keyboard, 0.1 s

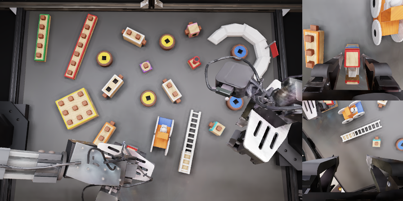R 171 456 -2, -28 94 -20, 56 33 76, 50. L -59 663 -60, -1 100 1, 93 1 -37, 39. Camera 712, 0 99 14, 100 0 0

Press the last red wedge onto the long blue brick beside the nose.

L> f1 z6
